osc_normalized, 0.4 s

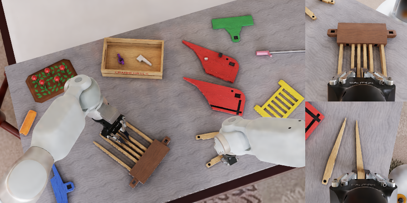R 370 -274 97, 0 0 -100, -97 -23 0, 17. L 503 21 99, -37 -29 -88, -63 78 0, 15. Camera 164 15 1458, 32 -8 -95, -25 -97 0

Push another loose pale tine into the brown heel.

[0.004, 0.001, 0.036, 0.002, 0.008, -0.006, 1.00, 0.000, 0.000, 0.000, 0.000, 0.000, 0.000, 0.71]
